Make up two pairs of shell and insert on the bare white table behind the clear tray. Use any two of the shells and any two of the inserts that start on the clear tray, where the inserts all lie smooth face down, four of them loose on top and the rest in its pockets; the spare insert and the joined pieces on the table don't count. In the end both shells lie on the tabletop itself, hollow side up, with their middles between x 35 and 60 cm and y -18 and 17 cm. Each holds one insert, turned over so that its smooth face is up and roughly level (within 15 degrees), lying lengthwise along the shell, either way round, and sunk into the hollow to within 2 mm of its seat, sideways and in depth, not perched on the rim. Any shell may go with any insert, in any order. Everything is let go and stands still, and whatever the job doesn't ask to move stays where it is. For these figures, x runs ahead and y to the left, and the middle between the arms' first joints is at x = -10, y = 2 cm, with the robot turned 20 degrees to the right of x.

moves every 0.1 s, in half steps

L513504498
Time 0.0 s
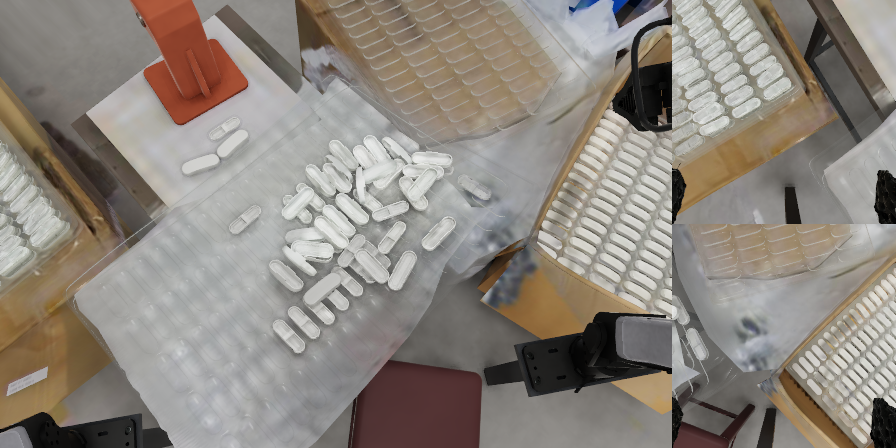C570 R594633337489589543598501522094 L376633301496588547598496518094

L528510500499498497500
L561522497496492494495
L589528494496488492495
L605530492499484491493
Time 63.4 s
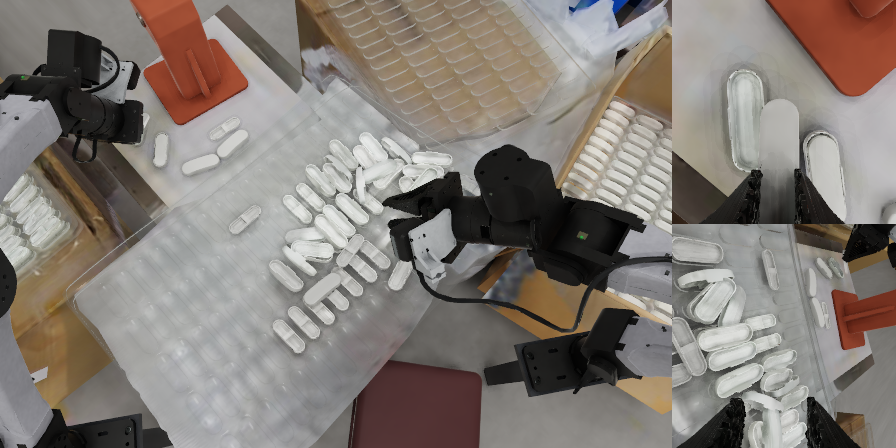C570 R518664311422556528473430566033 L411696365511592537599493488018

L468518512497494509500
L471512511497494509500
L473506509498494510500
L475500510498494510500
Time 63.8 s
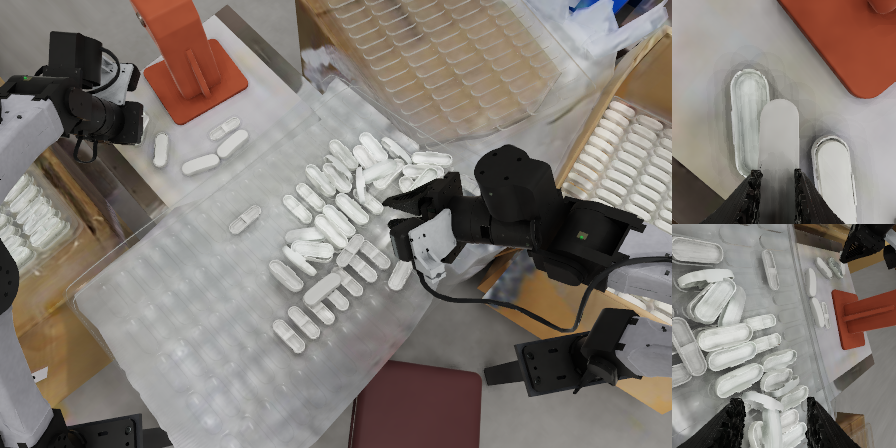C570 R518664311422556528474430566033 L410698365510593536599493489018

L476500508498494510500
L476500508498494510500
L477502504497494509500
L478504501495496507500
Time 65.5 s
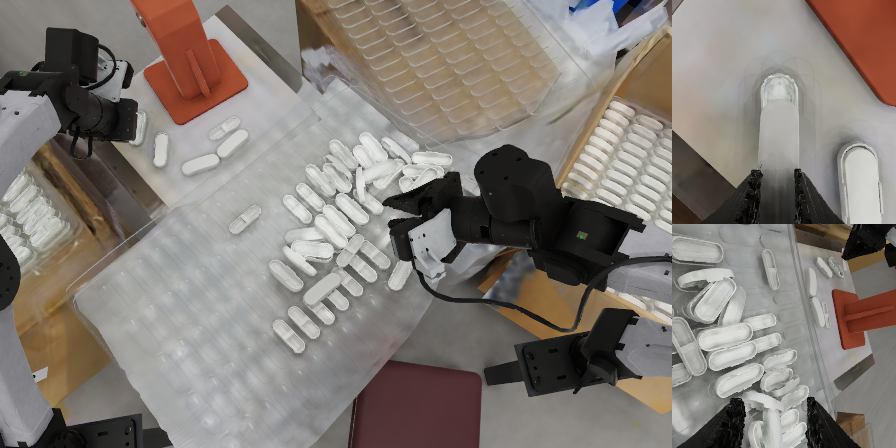C570 R518664311422556528473430566033 L407698367505593536600498492018

L500514513
L500514513
L502512511501500498500
L502508513
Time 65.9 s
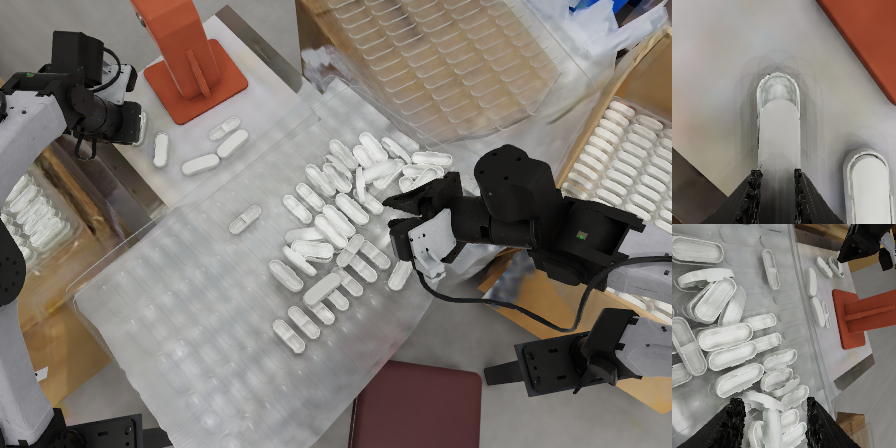C570 R518664311422556528473430566033 L407701367505594534600498492018

L501506515
L502504513501500498500
L501506515
L502506513
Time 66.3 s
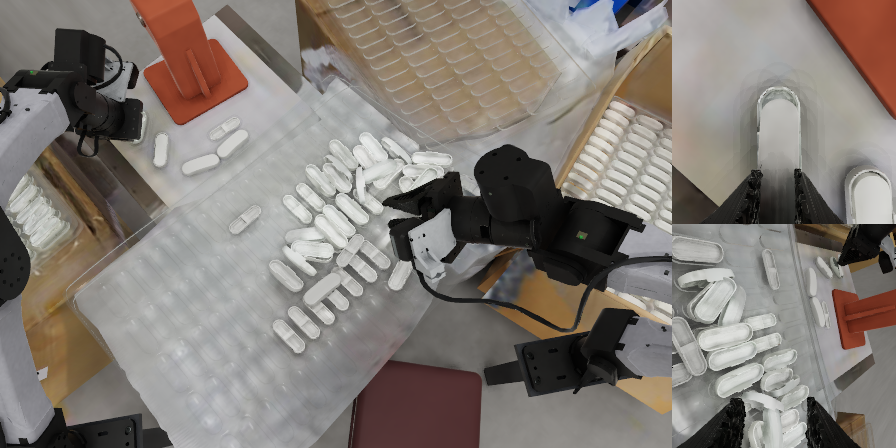C570 R518664311422556528473430566033 L407702369505594535600498492018

L503506510
L503508510501500498500
L503510510
L501512509
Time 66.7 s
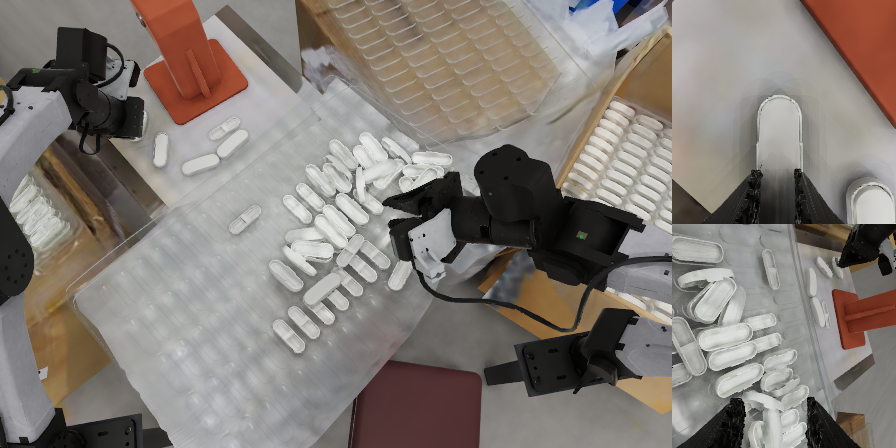C570 R518664311422556528473430566033 L407703371505594535600498492018

L501510509
L502510505
L501510503
L501510503
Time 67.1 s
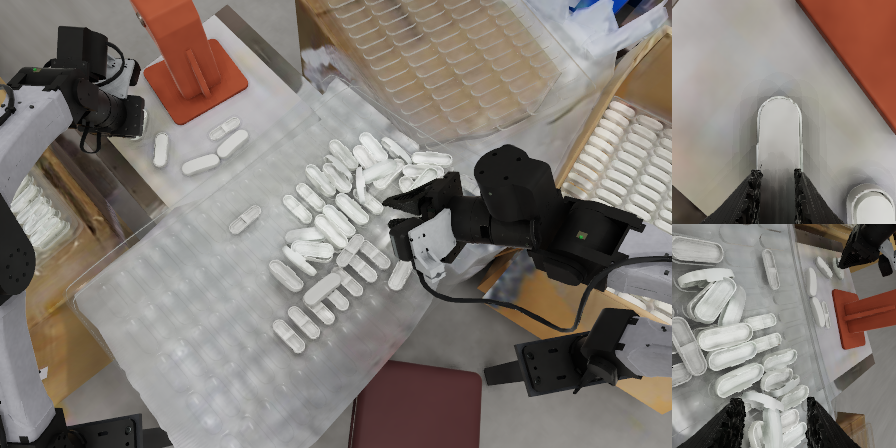C570 R518664311422556528473430566033 L407703371505594535600498492018

L501508503499500497516
L501510503499500497516
L501506503501500498510
L501496504
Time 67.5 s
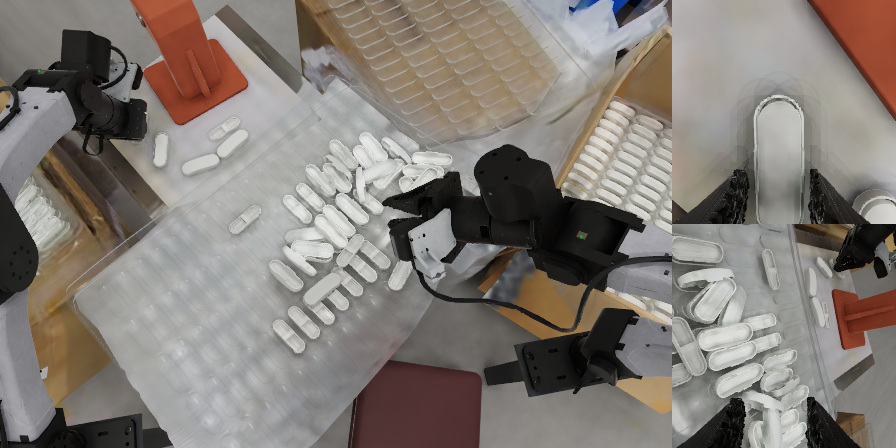C570 R518664311422556528473430566033 L407706371505594533600498492032

L501490504
L501490504
L501490504
L501490504
L501490504
L501492503
L501492503
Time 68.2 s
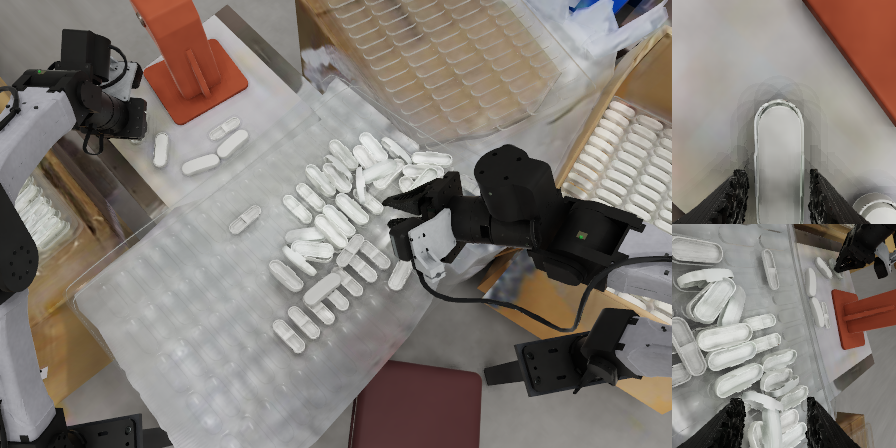C570 R518664312422556528474430566033 L407705372505594534600498492032

L500492500
L500494500
L501494498
L501494498
L501494498
L501494498
L500494500
L500492500
L500474500504500499500
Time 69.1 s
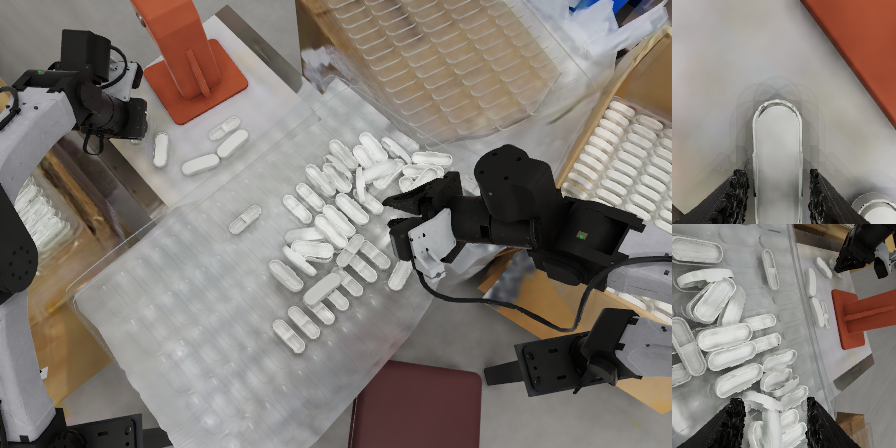C570 R517664312422556528474430566033 L407705371505594535600498491032

L500456500506500500500
L501438492511500500516
L502428482511500500516
L505424468509502499534
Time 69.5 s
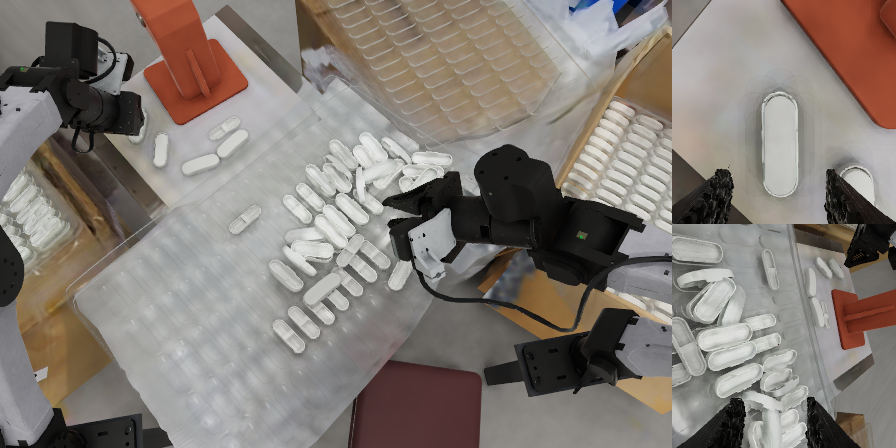C570 R517664312422556528474430566033 L407695370506592540600498491054

L509422465511502500526
L512442468506502500523
L512462473504502501511
L512490485500502500506
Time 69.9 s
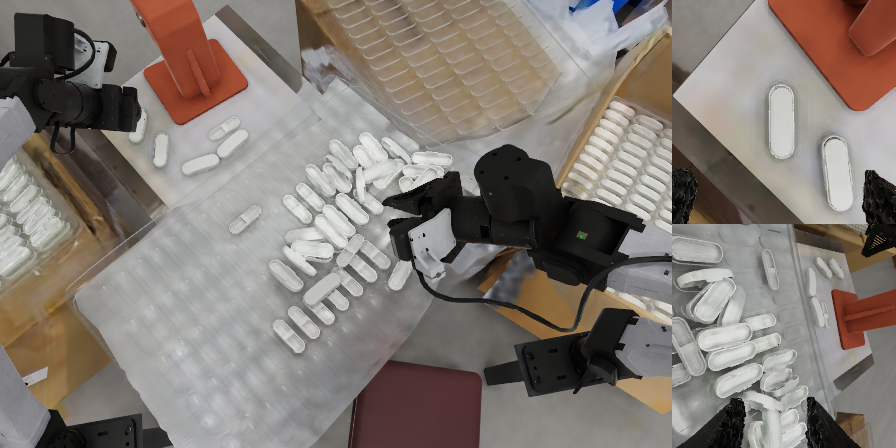C570 R517664312422556528474430566033 L407682365506589546600498491083

L509510488
L508516495
L508512496
L510512497
L510512497
L507512498
L507512498
L507512498
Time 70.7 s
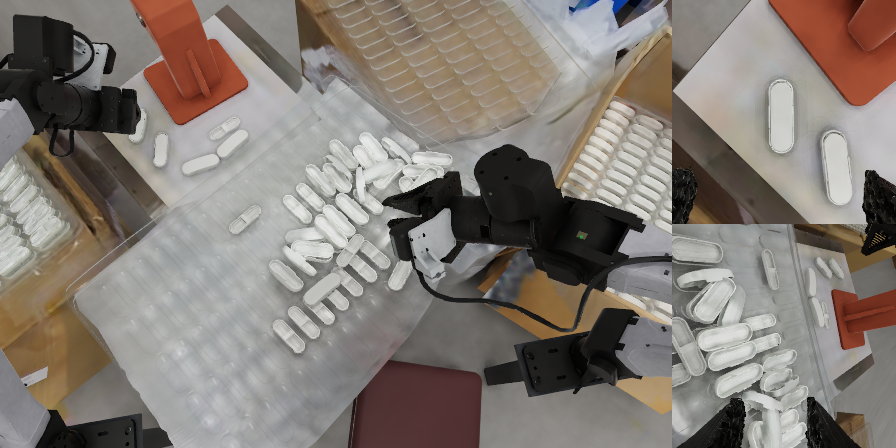C570 R517664312422556528474430566033 L407683365506589545600498491083

L507512498
L505512498
L501510498
L499510497
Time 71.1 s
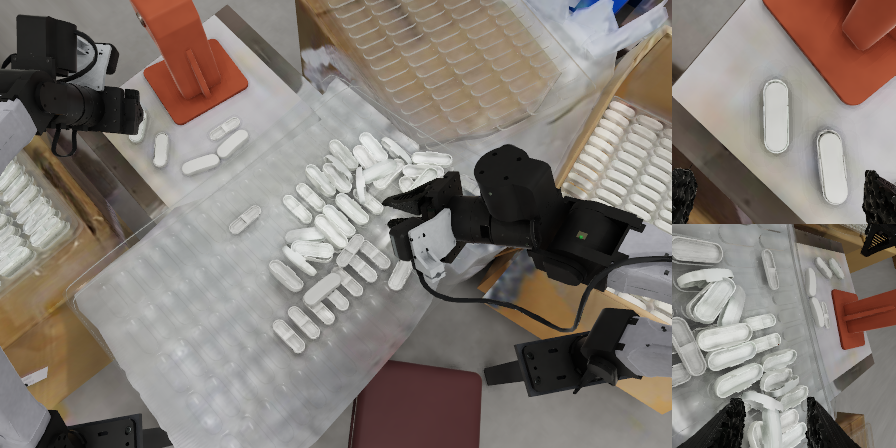C570 R517664312422556528474430566033 L408683365506589545599498490083

L498510499
L498510499
L498510499
L498508499
L498506499
hold
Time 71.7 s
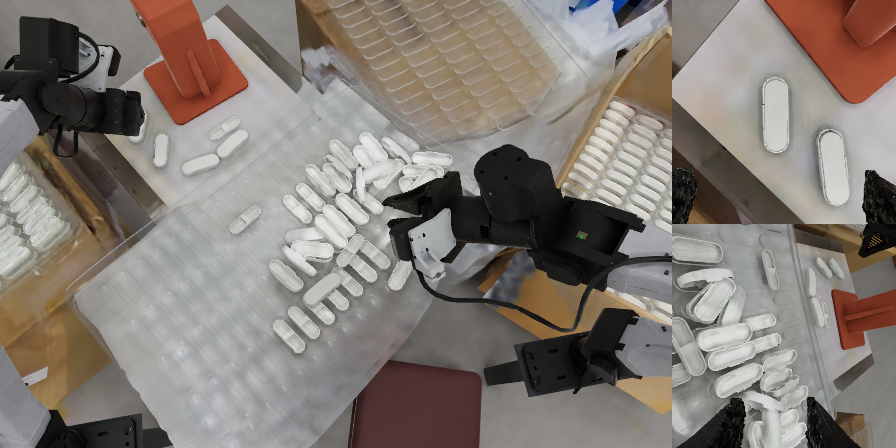C570 R517664312422556528474430566033 L408684365506589544599498490083

hold
hold
hold
hold
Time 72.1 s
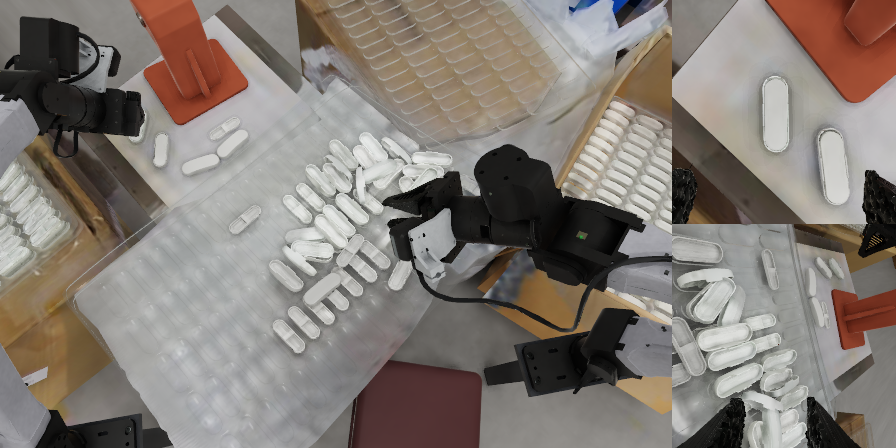C570 R517664312422556528474430566033 L408684364506589544599498490083

hold
hold
hold
hold
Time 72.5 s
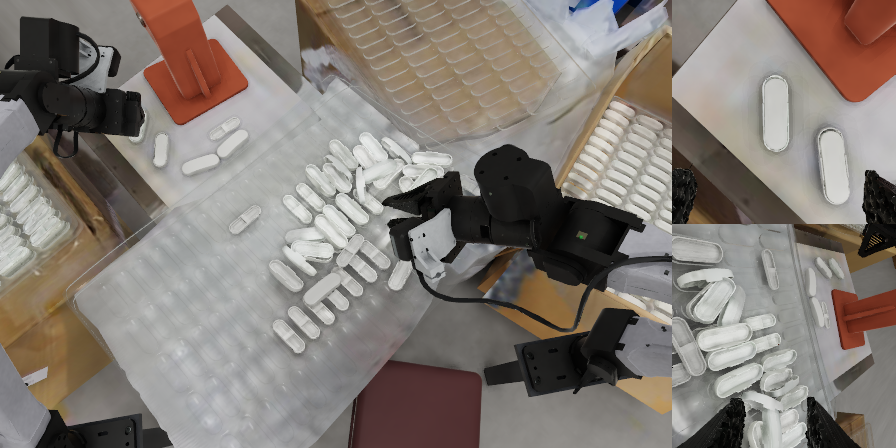C570 R517664312422556528474430566033 L408684364506590544599498490083

hold
hold
hold
hold
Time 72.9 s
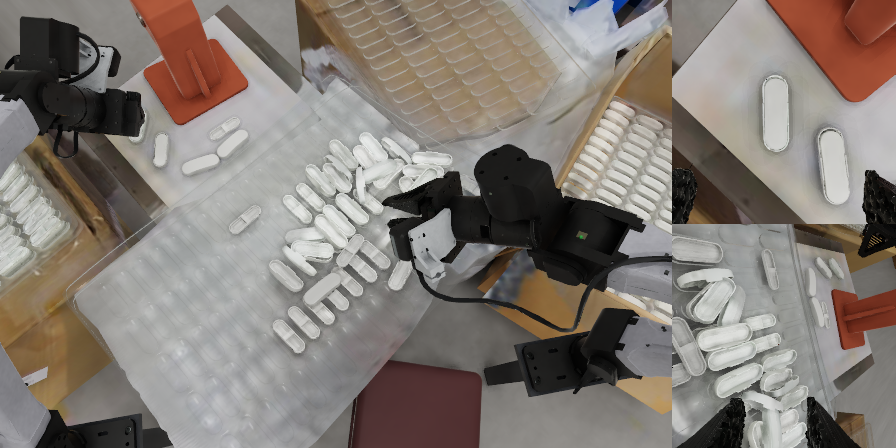C570 R517664312422556528474430566033 L408684364506590544599498490083

done
